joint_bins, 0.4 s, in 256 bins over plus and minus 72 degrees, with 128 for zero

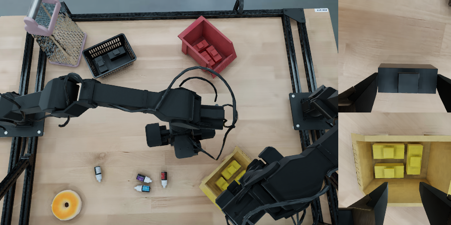R joints 41 106 88 -72 2 -92, -214 -187 131, 2 2 -100, -66 75 0, 32. L joints -6 144 130 -73 12 76, -90 -32 51, -21 -2 -98, -12 99 0, 57. Camera -201 -2 802, 25 0 -97, -3 -100 -1

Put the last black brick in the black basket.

128 128 128 128 128 128 98 130 123 121 130 128 128 146
